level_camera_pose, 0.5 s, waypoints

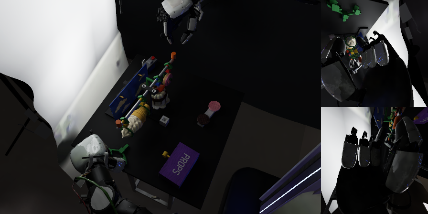R 61 627 672, 3 69 -72, 99 9 12, 24, tips 36 96 70, 38 47 75, 22 74 7, 37 72 -7, 50 71 -23. L -138 717 282, 45 75 47, -74 2 68, 28, tips 24 -98 78, 24 -43 79, 19 -76 9, 34 -74 0, 49 -77 -18. Camera 832, 0 84 54, 100 0 0
R515657418503569428599509512024t500500500i500500500m500500500r500500500l500500500 L466679321545575547426502568028t500500500i500500500m500500500r500500500l500500500

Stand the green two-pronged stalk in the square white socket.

R535658432490581443599501484030 L468698337548570553425501567035
